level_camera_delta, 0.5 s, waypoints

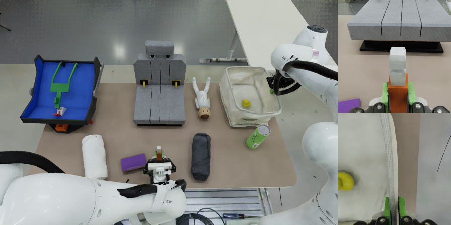R 539 760 640, 0 100 0, 100 0 2, 10. L -22 826 327, -7 27 96, 100 -1 7, 23. Camera 897, 2 83 55, 100 -3 0

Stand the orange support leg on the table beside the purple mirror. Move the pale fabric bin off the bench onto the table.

R500515500500500500490 L500500500500500500477
